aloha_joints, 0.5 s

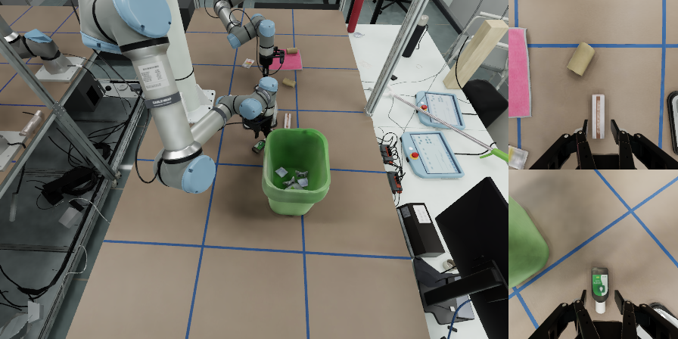R joints 35 -69 103 -92 115 188, 410 -281 52, -7 -8 -99, -80 61 0, 61. L joints -32 -121 -99 -92 -112 -67, 416 169 62, 0 0 -100, 0 -100 0, 49. Camera 425 -1125 1021, -4 57 -82, 100 5 -1
[-0.555, -2.117, -1.725, -1.601, -1.947, -1.175, 0.56, 0.618, -1.208, 1.803, -1.607, 2.007, 3.278, 0.69]

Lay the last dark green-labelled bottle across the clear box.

[-0.555, -2.117, -1.725, -1.601, -1.947, -1.175, 0.56, 0.594, -1.214, 1.739, -1.528, 1.994, 3.300, 0.69]
